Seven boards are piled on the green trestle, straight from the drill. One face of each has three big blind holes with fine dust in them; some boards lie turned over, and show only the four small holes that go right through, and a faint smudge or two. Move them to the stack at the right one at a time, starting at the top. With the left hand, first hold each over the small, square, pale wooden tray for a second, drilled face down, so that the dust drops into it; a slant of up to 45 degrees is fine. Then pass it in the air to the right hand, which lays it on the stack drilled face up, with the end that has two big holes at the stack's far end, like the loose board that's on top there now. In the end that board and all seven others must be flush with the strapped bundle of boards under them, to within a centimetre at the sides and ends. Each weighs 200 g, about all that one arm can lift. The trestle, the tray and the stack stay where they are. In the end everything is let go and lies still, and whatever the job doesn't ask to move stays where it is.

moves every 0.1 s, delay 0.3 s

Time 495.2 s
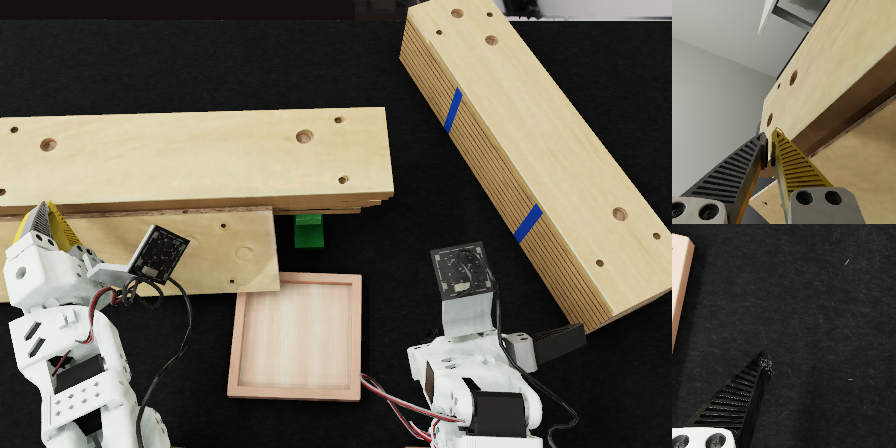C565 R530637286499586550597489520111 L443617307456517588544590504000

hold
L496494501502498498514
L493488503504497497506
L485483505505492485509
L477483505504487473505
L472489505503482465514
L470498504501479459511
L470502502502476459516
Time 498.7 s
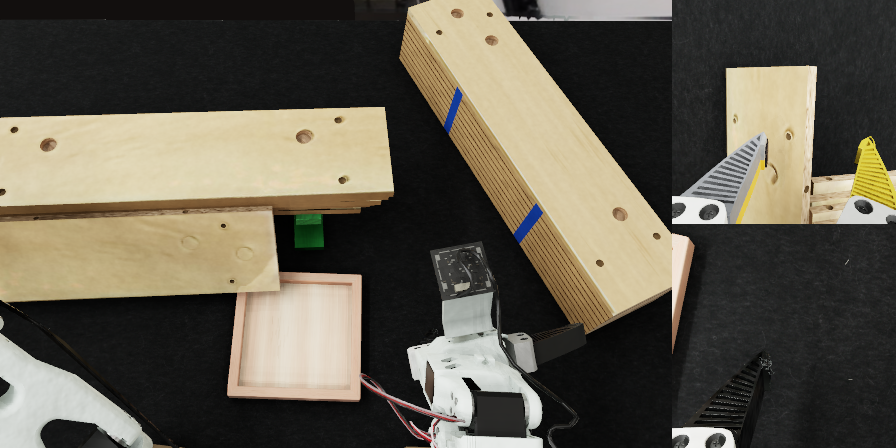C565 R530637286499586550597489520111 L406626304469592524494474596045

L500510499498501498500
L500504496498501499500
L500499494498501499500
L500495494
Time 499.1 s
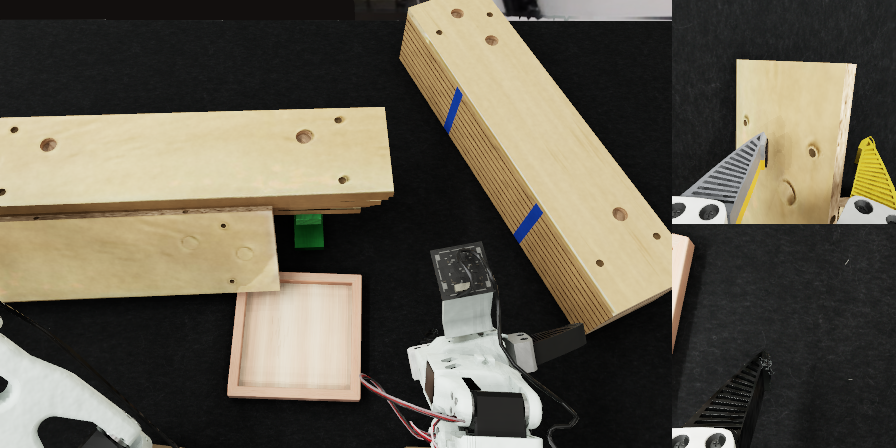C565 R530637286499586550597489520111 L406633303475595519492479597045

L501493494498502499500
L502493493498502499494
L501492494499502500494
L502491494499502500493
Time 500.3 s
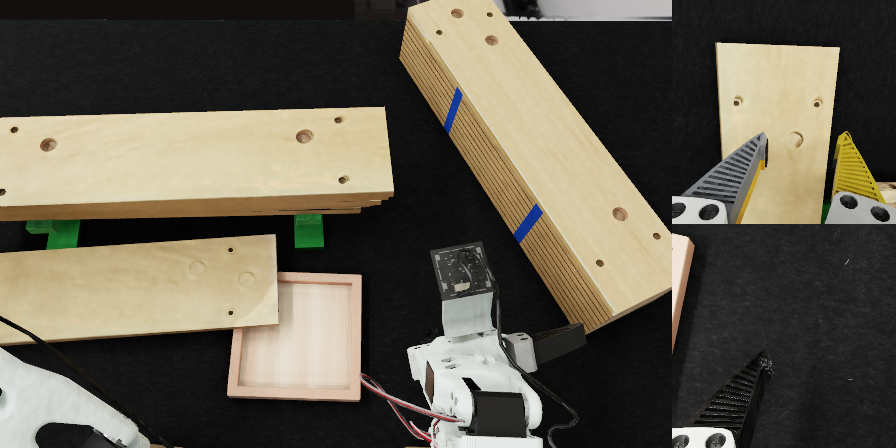C565 R530637286499586550597489520111 L408631297482598512491486599034

L500498500
hold
hold
hold
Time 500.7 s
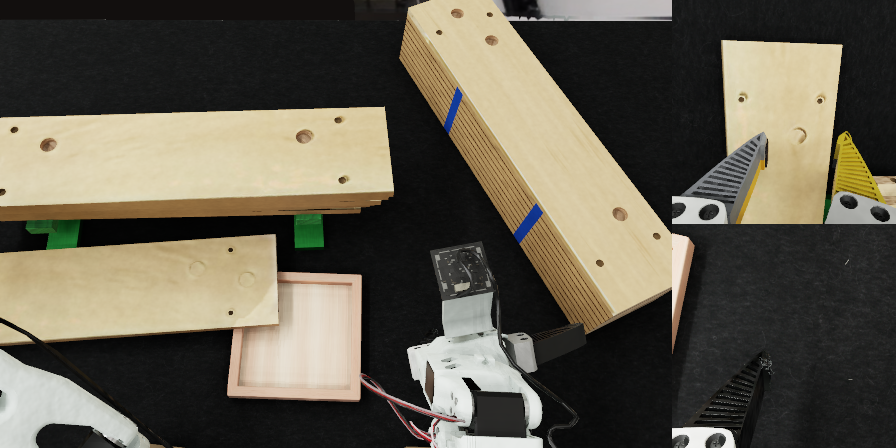C565 R530637286499586550597489520111 L409630296483598512491487599034

hold
L502499500500499499495
L505500500500498498495
L511500501500495497490
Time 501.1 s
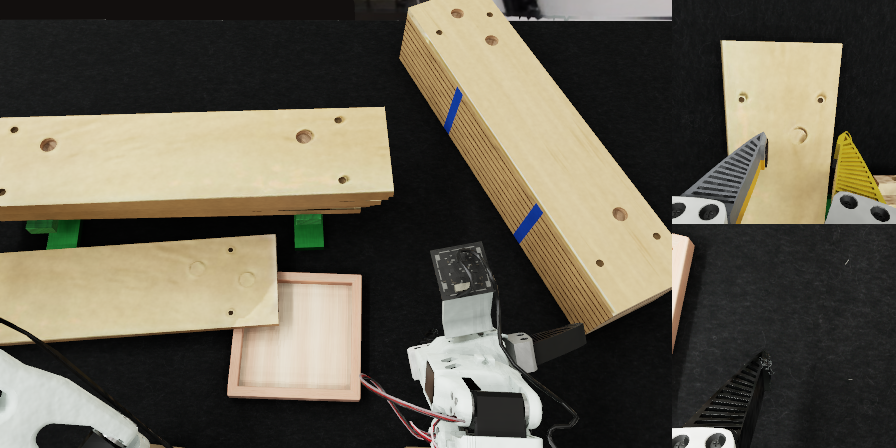C565 R530637286499586550597489520111 L409630296483598512492487599034

L517500503501492497492
L525501508503491499485
L533501512505493500488
L537502511506494501486
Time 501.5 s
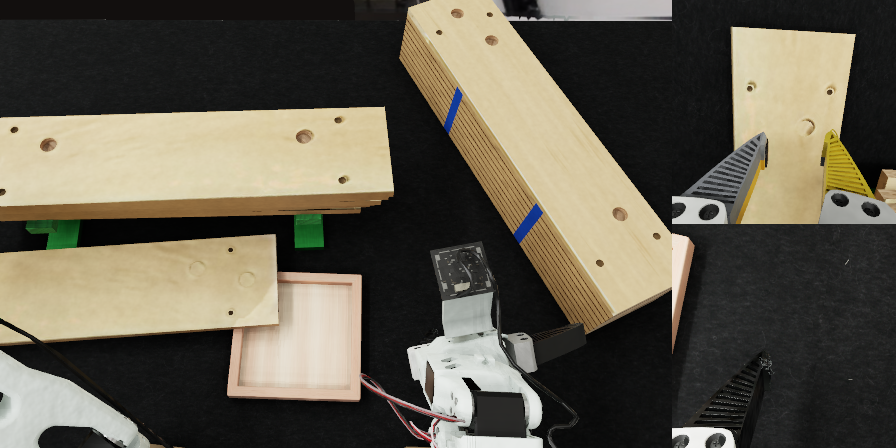C565 R530637286499586550597489520111 L411630295485598510487488598026

L539504509507494500491
L540507508508496501490
L540509507510497501500
L532512505509499500500
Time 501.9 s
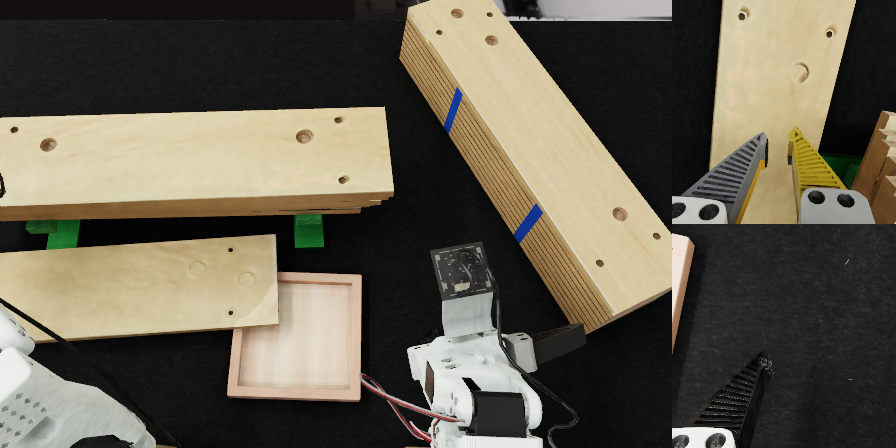C565 R530637286499586550597489520111 L424630299483597516476480595007

L524513505507500500500
L513516503504500500500
L505518502
L503518499499500499500
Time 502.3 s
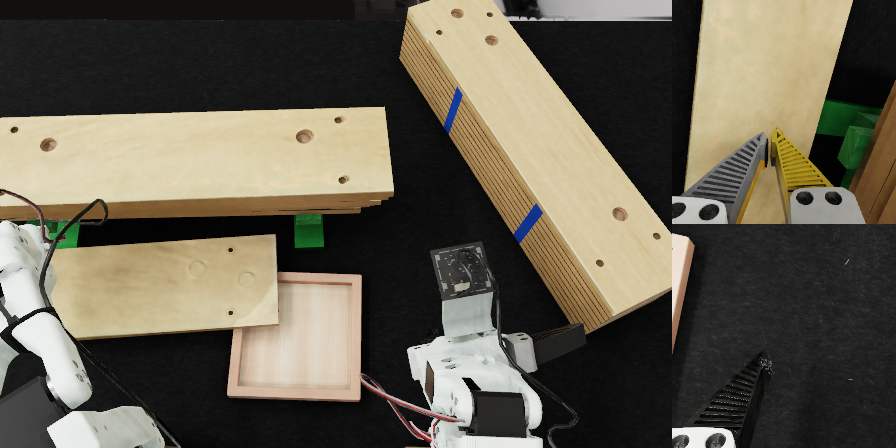C565 R530637286499586550597489520111 L438634301480594527473468591000

L504518497497500498500
L505514496497500497500
L506510495496500497500
L506508494496500497500
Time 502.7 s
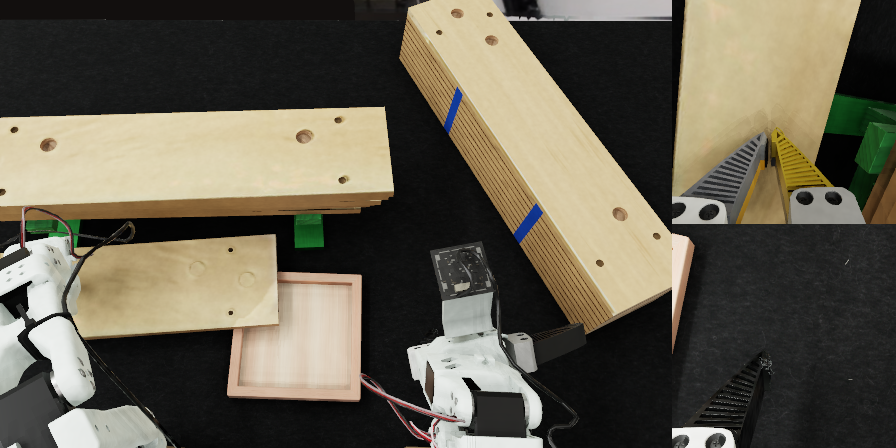C565 R530637286499586550597489520111 L439640302478592531474463589000

L507508492496499497500
L509508489496499497500
L511508486496500497500
L512507485496500497500
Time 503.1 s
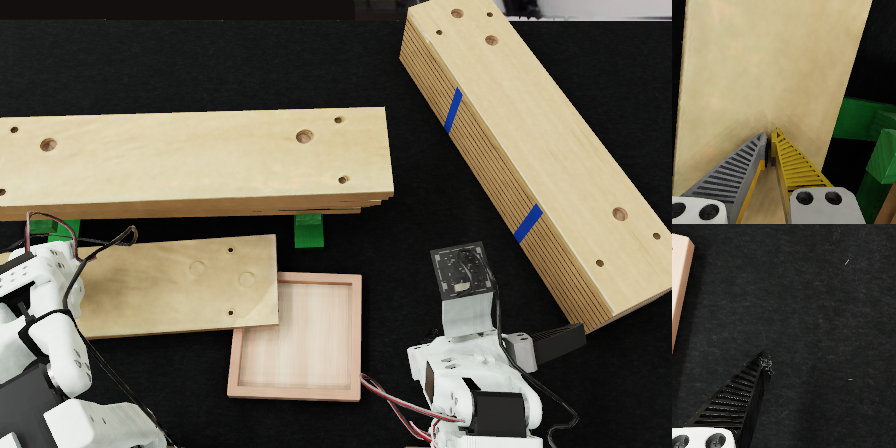C565 R530637286499586550597489520111 L439641302479593531473464589000

L514507485496501497500
L511507489496501497500
L508507493496500497500
L507506494496500497500
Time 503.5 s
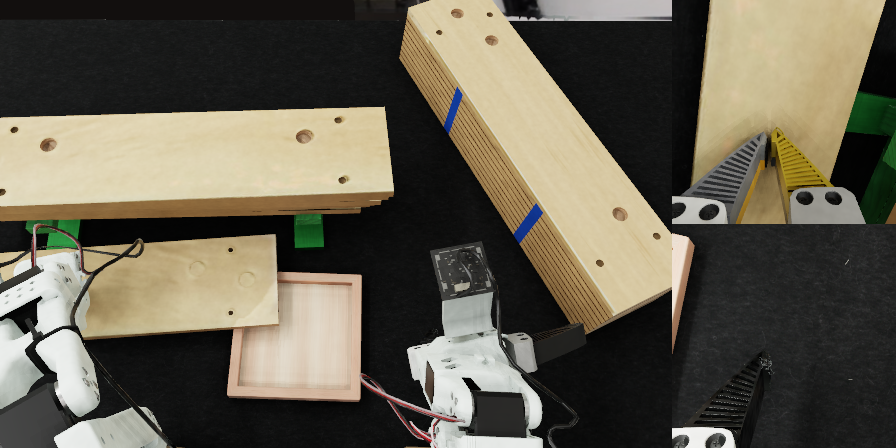C565 R530637286499586550597489520111 L441641300478592532474463589000

L507506495496500497500
L507507495496500497500
L506507495496500497500
L505506495496501497500
L505505496497501498500
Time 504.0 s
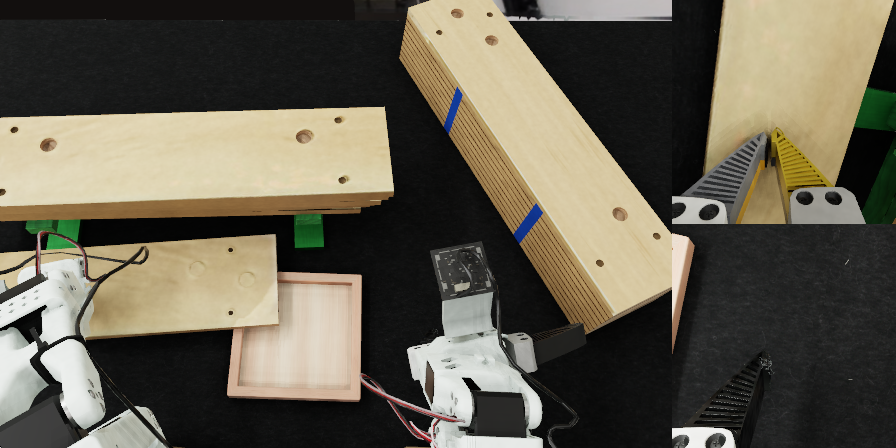C565 R530637286499586550597489520111 L442641298478592532474463589000

L504504496497501498500
L504504496497500498500
L503503497
L503503498
L503503498
L502502498
L502502498
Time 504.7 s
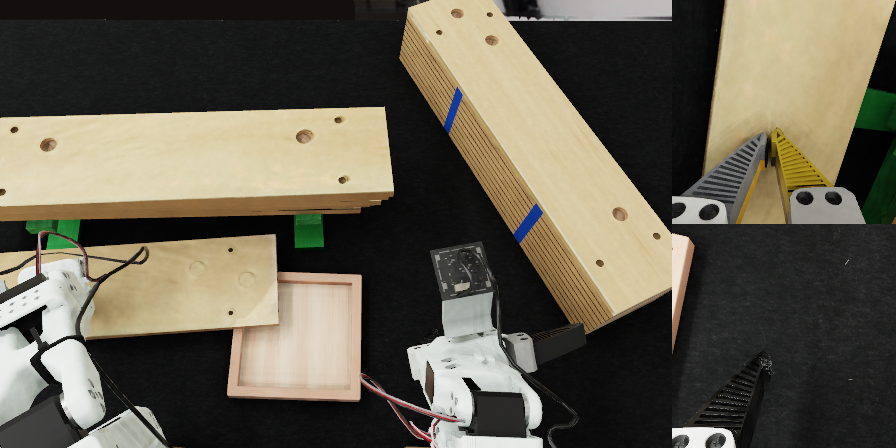C565 R530637286499586550597489520111 L442641298478592532473463589000

L502502498
L502502498
L502502498
L502502498
L502502498
L502502498
L500495502501501501500
L497487506504501503500
L495480507504500502500
L493472507504499503500
L475475513506499507500
L460482517507500509500
L449488515505500511500
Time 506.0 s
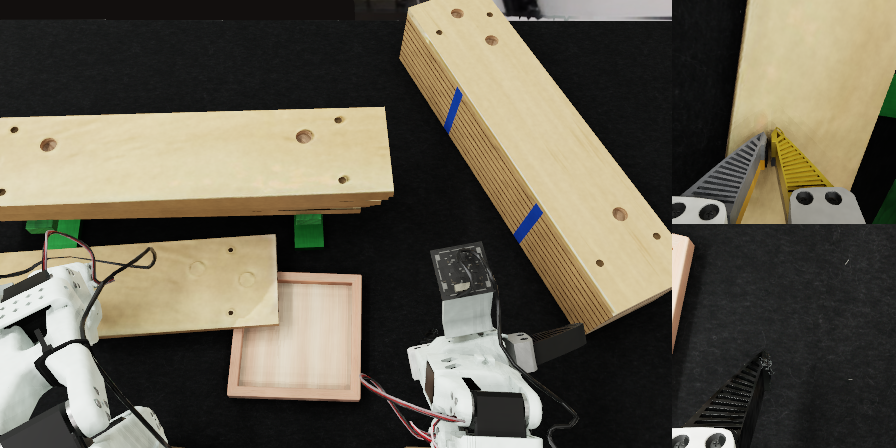C565 R530637286499586550597489520111 L446641295485596523473474593000

L443489513505500512500
L441490510505501514500
L440489508506502515500
L438488505506502517500
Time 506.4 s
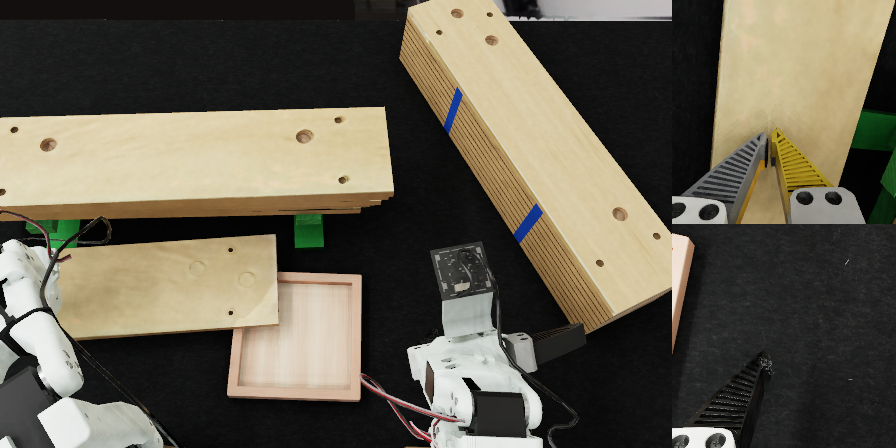C565 R530637286499586550597489520111 L435640298482596521477475594000

L437487503506502519500
L437485500506502521500
L438483496505503523500
L442485492504503523500
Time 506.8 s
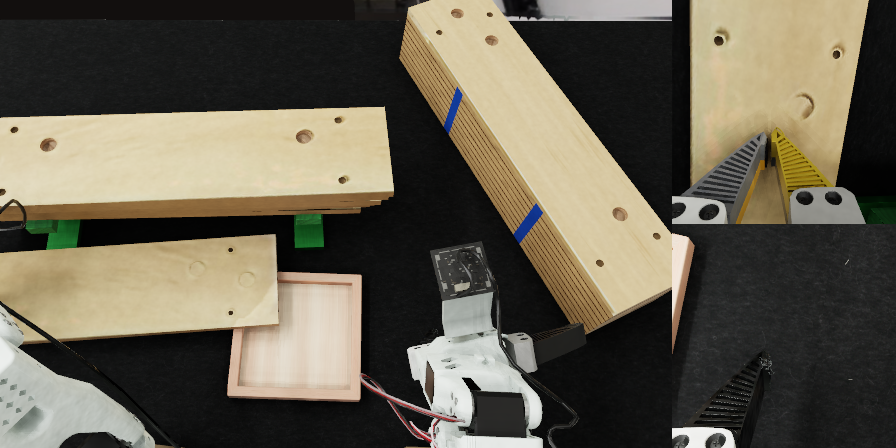C565 R530637286499586550597489520111 L416642299474594521486474596000

L446487490503502522500
L459487491502501517500
L469486492502499514500
L478485495503499511500
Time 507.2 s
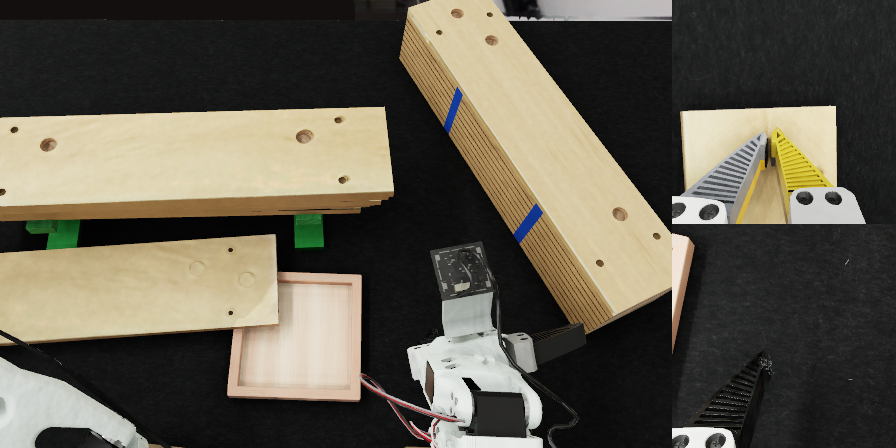C565 R530637286499586550597489520111 L398643298457587526499471596000

L483482497503498510500
L484481497504498510500
L484481498504499510500
L483480498504499510500
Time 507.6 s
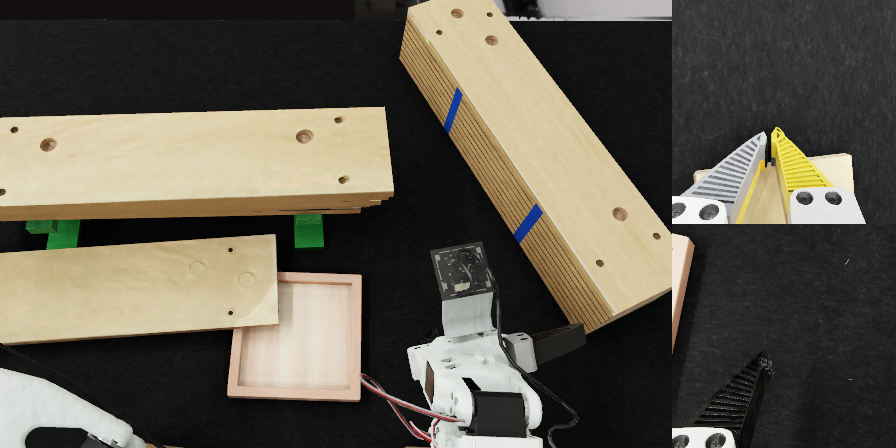C565 R530637286499586550597489520111 L392645296453584525503473596000

L484480497503498509500
L489485499503499507500
L493491499502499504500
L496494499
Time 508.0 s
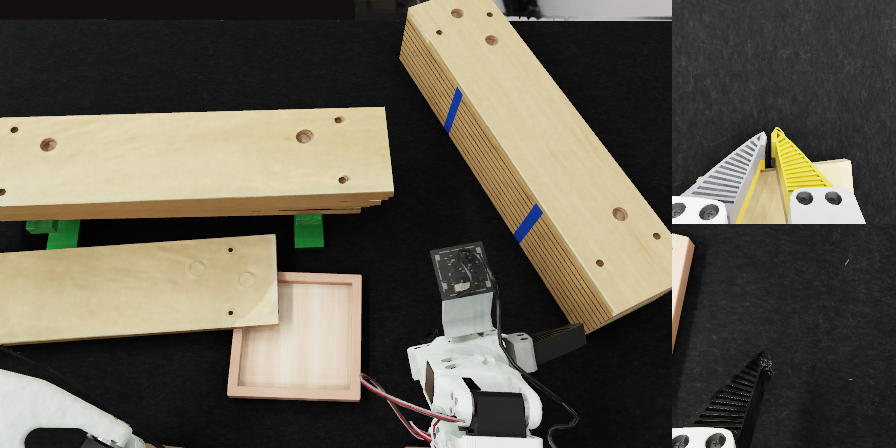C565 R530637286499586550597489520111 L390643296450583526503472596000

L498496500
hold
hold
L500505500499500500500
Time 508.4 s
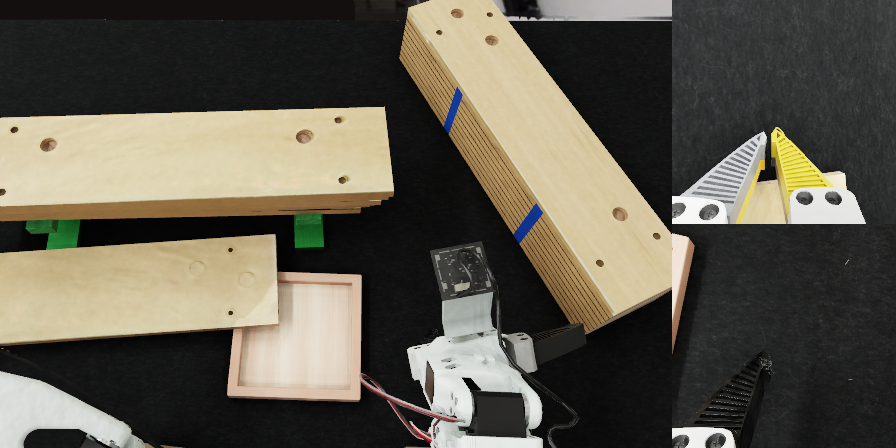C565 R530637286499586550597489520111 L388642296447581526503471596000

L500511500499501499500
L502511501498501498500
L505513500498501496500
L506508501498501496500
L507505502497502495500
L508504502497502494500
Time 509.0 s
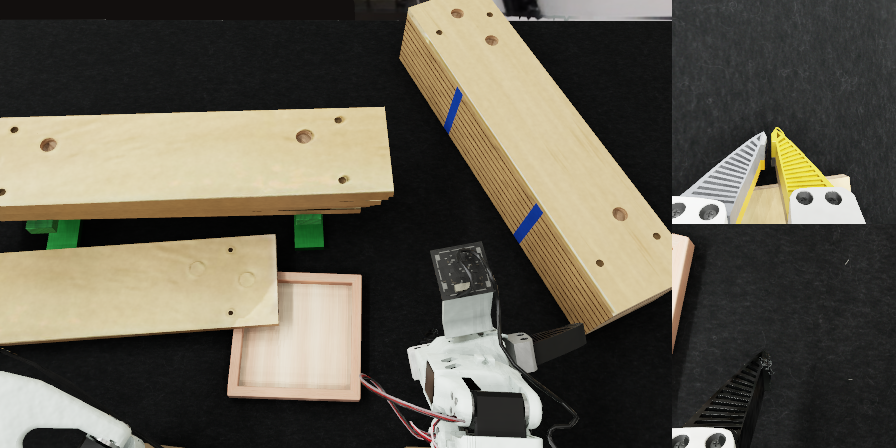C565 R530637286499586550597489520111 L388643296447581526503471596000

L509503501498502495500
L510503499498501495500
L511503498498500494500
L513503497497500492500
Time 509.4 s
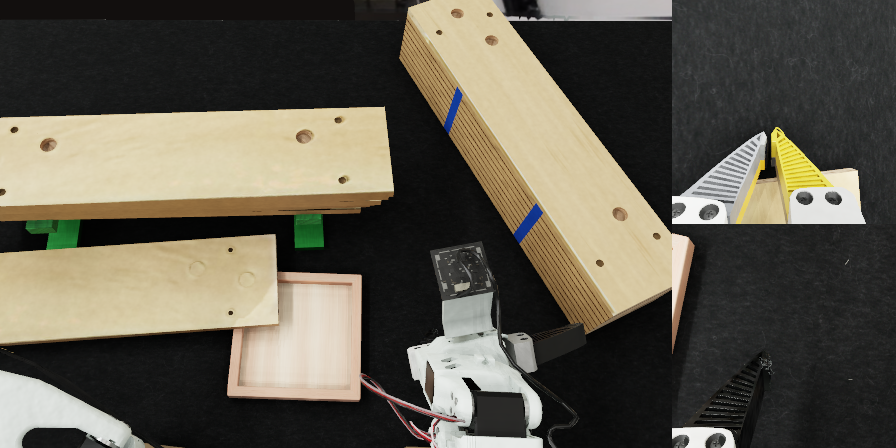C565 R530637286499586550597489520111 L390645295451584524502473596000

L514503496497499492500
L514504495497499492500
L515505495497499491500
L514505496497499492500
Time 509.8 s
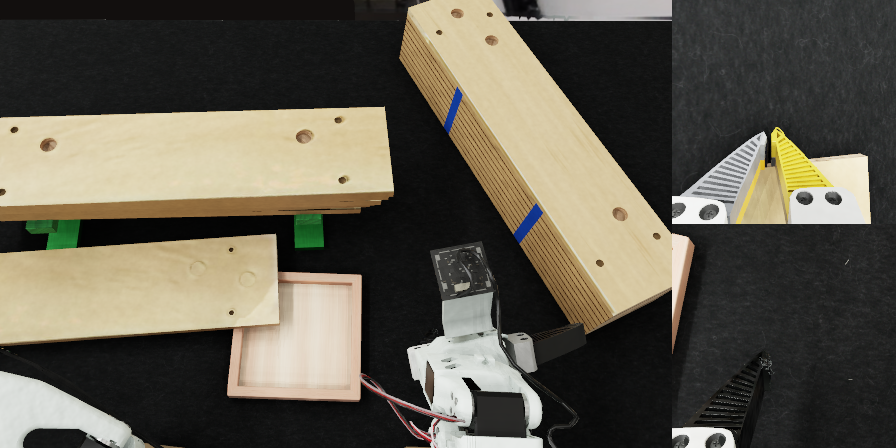C565 R530637286499586550597489520111 L392645294457587522501476597000

L513506496497498492500
L509505498498498494500
L506504499499499497500
L506504500
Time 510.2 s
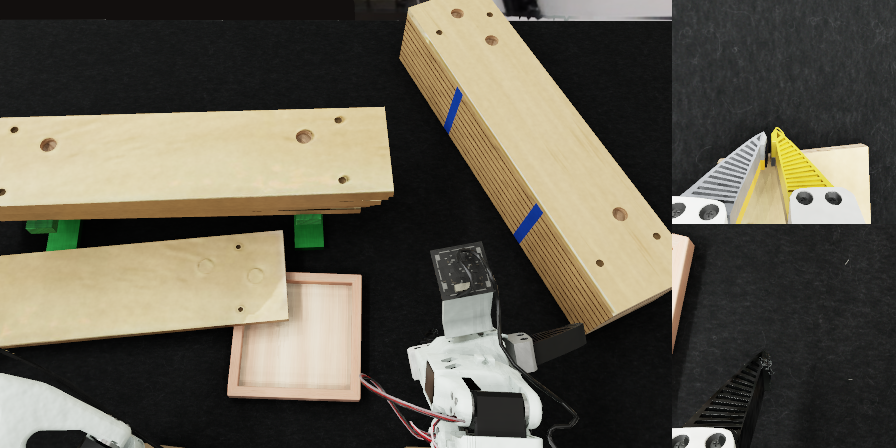C565 R530637286499586550597489520111 L396644292462590519499479598000

L505504500499500497500
L505504500499500497500
L504505500
L504504500
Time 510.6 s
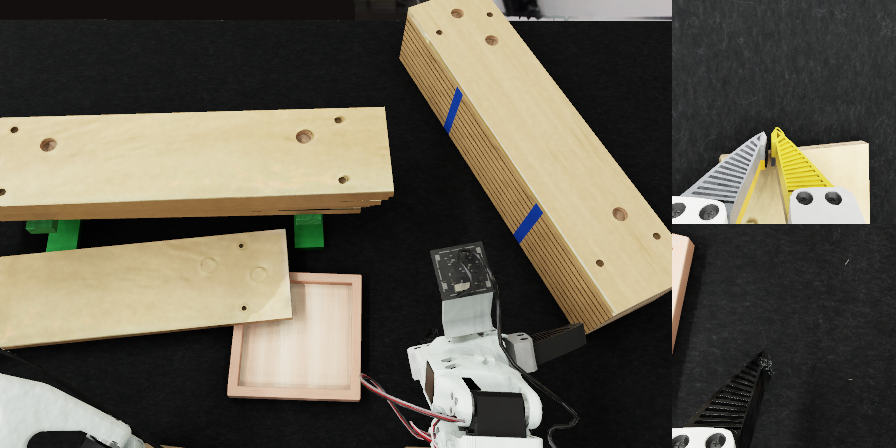C565 R530637286499586550597489520111 L397644292463591519498479598000

L503503500
L503503500
L503503500
L502503500
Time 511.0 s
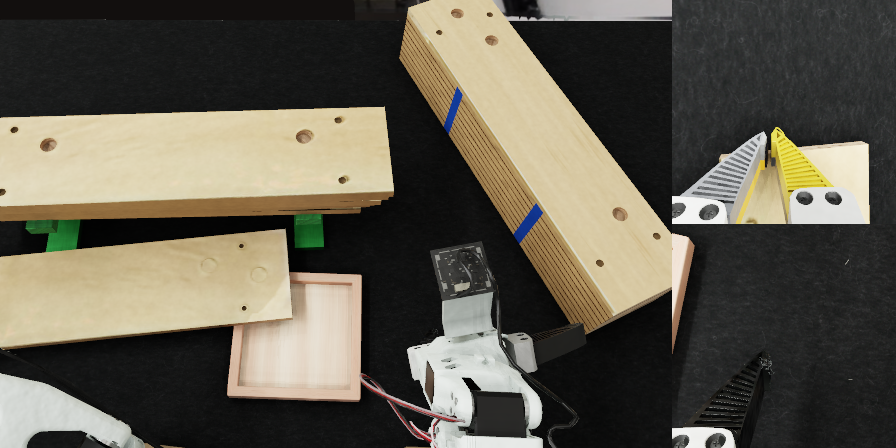C565 R530637286499586550597489520111 L397644292463591519498479598000

L502502500
L502502500
L502501500
L501501500
L493500500501499502514
L485497500503498505506
L481496508501508512506
L479492515499518518500
L483493523497526520507
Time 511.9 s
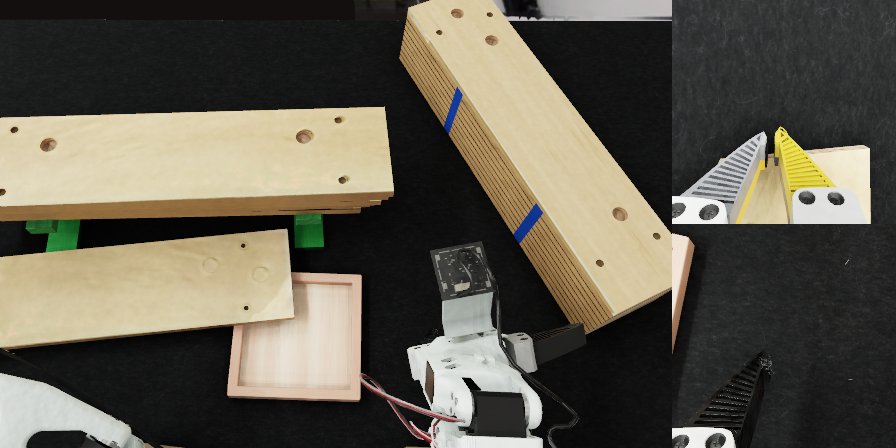C565 R530637286499586550597489520111 L396645292463591519497479598004

L487494529495530521506
L492495531495528520500
L494495530496525518500
L499496520497516511500
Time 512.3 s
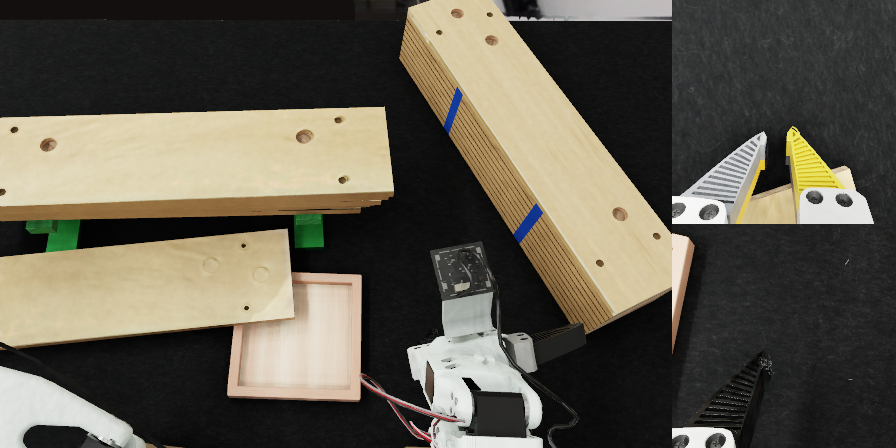C565 R530637286499586550597489520111 L392646298455585525527486595010

L502496511500508506500
L503496502500504503500
L506497499
L507496498499502500500
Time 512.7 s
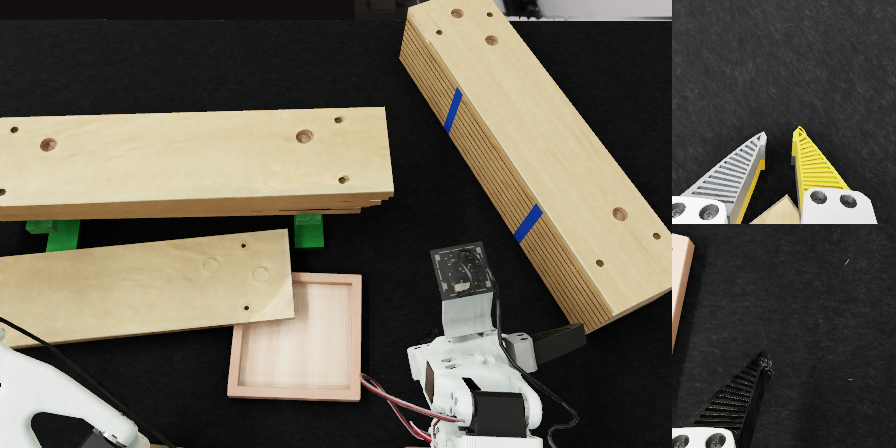C565 R530637286499586550597489520111 L391646308449579535555498584011

L507496498498502499500
L507495498498502500500
L507495497498502500500
L507496498499502500500
